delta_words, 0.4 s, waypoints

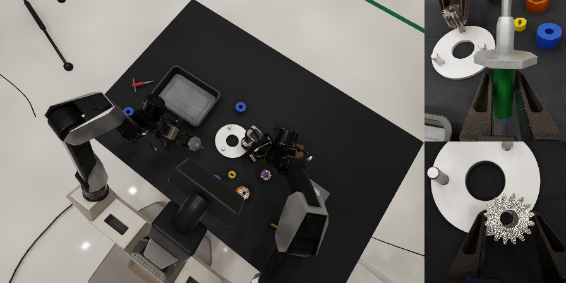R 135 803 177, -46 76 47, 71 0 70, 43. L -72 750 165, 86 36 -35, -43 16 -89, 18. Camera 855, 0 98 22, 100 0 0

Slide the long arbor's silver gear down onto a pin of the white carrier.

R down 7 tipaway 0 close 43 L right 0 tipleft 1 close 18
